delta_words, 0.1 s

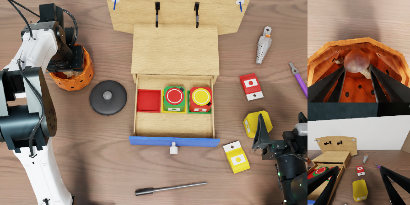R 281 721 229, -4 7 100, 100 3 4, 91. L -265 879 446, -1 99 17, 100 0 2, 53. Camera 915, -2 94 35, 100 2 0

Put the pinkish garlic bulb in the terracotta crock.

R right 0 tipaway 0 L right 1 up 5 away 4 tipaway 1 open 1
